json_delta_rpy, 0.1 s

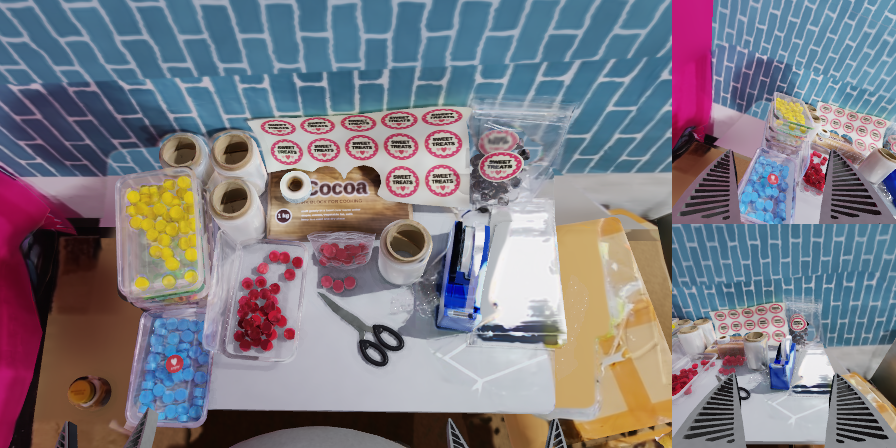R 337 -251 196, 93 1 -37, 0 -100 -3, 119. L 342 251 203, 94 -1 -35, 11 -94 34, 119. Base. Camera 324 -74 954, 36 4 -93, 0 -100 -4

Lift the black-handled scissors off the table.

{"base": {"forward": 3.0, "left": 0.0, "turn_left": 0.0}}
